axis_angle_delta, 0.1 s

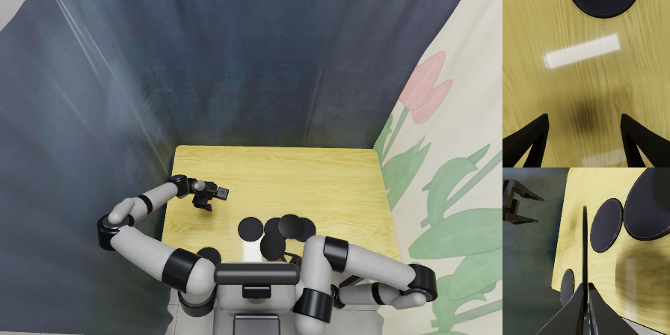R 173 -101 93, 66 70 -29, 9 -45 -89, 3. L 376 183 126, -9 -28 -95, -97 24 2, 60. Camera -124 1 1249, 51 1 -86, 0 -100 -1

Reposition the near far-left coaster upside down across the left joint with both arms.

right position: 1.8 -0.3 0.6; rotation: -0.47 -0.73 0.50 11.0; gripper: 0.0
left position: 0.0 0.0 0.0; gripper: 6.0
